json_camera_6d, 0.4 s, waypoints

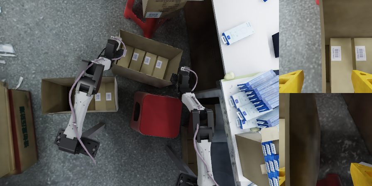R 268 -115 1154, 10 -51 85, 97 26 4, 57. L -156 -294 1127, 9 -53 84, 95 29 8, 58. Camera 848, 4 -6 -100
{"right": {"position": [0.268, -0.115, 1.154], "rotation": [0.242, -0.821, -0.517, 0.965, 0.258, 0.042], "gripper": 0.057}, "left": {"position": [-0.156, -0.294, 1.127], "rotation": [0.288, -0.793, -0.537, 0.953, 0.292, 0.079], "gripper": 0.058}}

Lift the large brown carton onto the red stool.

{"right": {"position": [0.263, -0.131, 1.053], "rotation": [0.243, -0.784, -0.571, 0.965, 0.257, 0.057], "gripper": 0.057}, "left": {"position": [-0.160, -0.299, 1.027], "rotation": [0.277, -0.759, -0.590, 0.955, 0.283, 0.085], "gripper": 0.057}}
